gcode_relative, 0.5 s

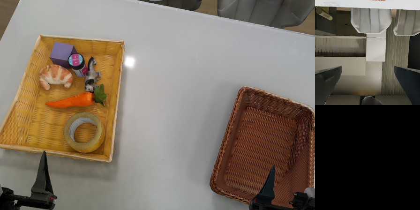R 241 -290 286, 97 -15 -21, 15 99 -2, 84. L 246 227 343, 99 -9 -9, 9 100 1, 84. Camera 147 -26 895, 35 2 -94, 5 -100 0

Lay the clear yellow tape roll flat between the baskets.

T2 G91 G1 X16.7 Y0.6 Z-24.7 A2.4 B9.7 C-1.2 S83.8
